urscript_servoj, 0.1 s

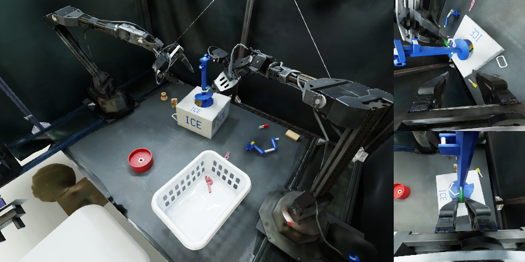R joints -35 7 7 35 42 -51, 215 2 198, 0 68 -73, 100 -2 -2, 11. L joints 32 -21 36 -4 28 76, 205 135 216, 34 -64 -69, -60 41 -68, 61. Camera -345 -354 654, 54 42 -73, 62 -79 0
servoj([-0.6059, 0.1271, 0.1158, 0.6043, 0.7398, -0.8864]) # right
rq_move(208) # right
servoj([0.5543, -0.3723, 0.6350, -0.0624, 0.4974, 1.3191]) # left
rq_move(2) # left

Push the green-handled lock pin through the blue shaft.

servoj([-0.5970, 0.1341, 0.1085, 0.6062, 0.7330, -0.8827]) # right
rq_move(255) # right
